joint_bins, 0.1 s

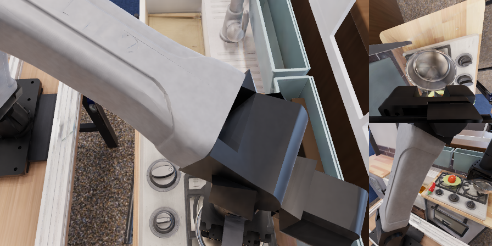R joints -29 120 99 -65 -5 76, 384 -147 71, 10 5 -99, -96 25 -8, 16. Camera 299 -272 506, 3 45 -89, 100 -7 0

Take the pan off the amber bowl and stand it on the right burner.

128 129 127 130 128 128 0
